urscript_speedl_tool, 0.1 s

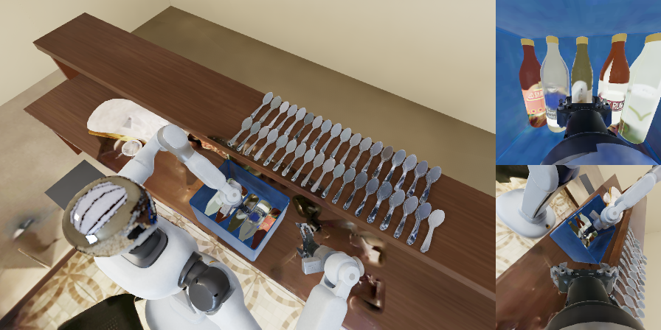R 198 1043 289, -29 76 58, -7 -62 78, 101. L -14 1341 501, 21 97 7, -81 14 57, 62. Camera 1373, 0 86 51, 100 0 0

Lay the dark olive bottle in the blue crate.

speedl(in_tool([0.000, 0.000, 0.000, 0.00, 0.00, 0.00]), a=5) # right
rq_move(0) # right
speedl(in_tool([-0.012, -0.004, -0.010, 0.00, -0.04, -0.02]), a=5) # left
rq_move(67) # left
